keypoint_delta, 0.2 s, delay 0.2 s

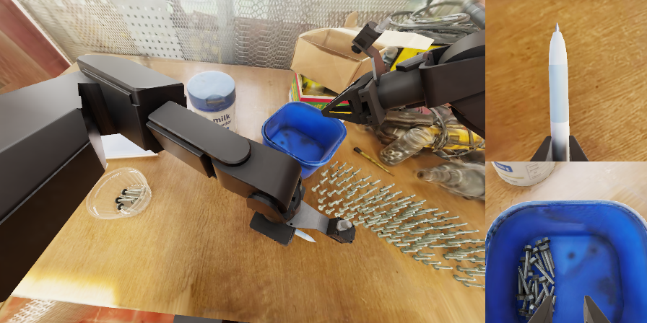R 191 220 267, -50 75 44, 67 0 74, 20. L 88 344 56, 28 95 -14, -47 1 -88, 10. Base. Camera 410, 1 85 52, 100 -1 0

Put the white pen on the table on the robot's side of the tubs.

R500500500502500504496500497 L501526500503500509493501491 B500500500
